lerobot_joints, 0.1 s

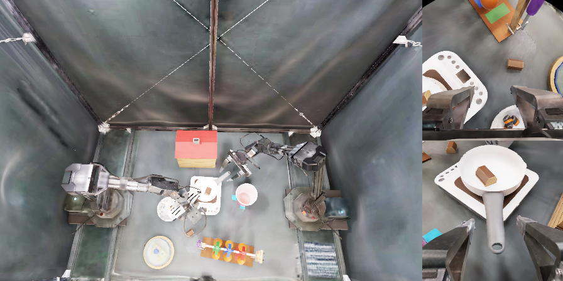R joints -48 23 30 78 68 -140, 145 -78 70, -55 72 -43, 80 60 0, 50. L joints 3 3 26 -22 48 58, -45 82 97, -28 -25 -93, -71 70 2, 55. Camera -226 7 1233, 43 -1 -90, 2 -100 2
{"right_j1.pos": -47.9, "right_j2.pos": 23.3, "right_j3.pos": 30.2, "right_j4.pos": 78.3, "right_j5.pos": 67.6, "right_j6.pos": -140.4, "right_grip.pos": 72, "left_j1.pos": 2.5, "left_j2.pos": 3.1, "left_j3.pos": 26.5, "left_j4.pos": -21.8, "left_j5.pos": 47.6, "left_j6.pos": 58.3, "left_grip.pos": 81}

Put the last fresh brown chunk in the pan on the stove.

{"right_j1.pos": -47.9, "right_j2.pos": 23.3, "right_j3.pos": 30.2, "right_j4.pos": 78.3, "right_j5.pos": 67.6, "right_j6.pos": -140.4, "right_grip.pos": 73, "left_j1.pos": 2.4, "left_j2.pos": 0.3, "left_j3.pos": 35.0, "left_j4.pos": -32.1, "left_j5.pos": 42.2, "left_j6.pos": 72.0, "left_grip.pos": 81}
